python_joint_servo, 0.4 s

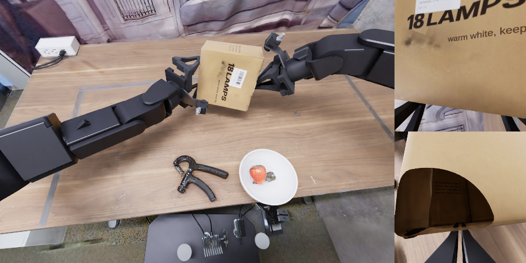R joints -67 48 86 -87 -70 31 31, 577 -138 135, 19 67 -71, 95 -31 -4, 4. L joints 40 -33 -70 94 -39 5 -16, 610 29 143, 77 -64 -6, -6 2 -100, 91. Torso joints 20. Base. Camera 218 28 501, 49 0 -87, 1 -100 0
right.servo_j([-1.177, 0.837, 1.507, -1.519, -1.215, 0.549, 0.539])
right.gripper.move(0.004)
left.servo_j([0.691, -0.583, -1.227, 1.642, -0.682, 0.087, -0.280])
left.gripper.move(0.091)
torso.move(0.020)
base.move(0.000, 0.000, 0.000)

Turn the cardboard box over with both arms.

right.servo_j([-1.226, 0.733, 1.514, -1.247, -1.141, 0.884, 0.451])
right.gripper.move(0.003)
left.servo_j([0.599, -0.491, -1.247, 1.577, -1.016, 0.290, -0.424])
left.gripper.move(0.092)
